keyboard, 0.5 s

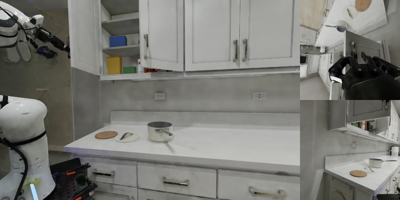R -517 -283 814, 73 50 46, -53 -1 85, 35. Camera 356, 0 5 100, 100 2 0

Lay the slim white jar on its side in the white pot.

> a2 r2 s2 x1
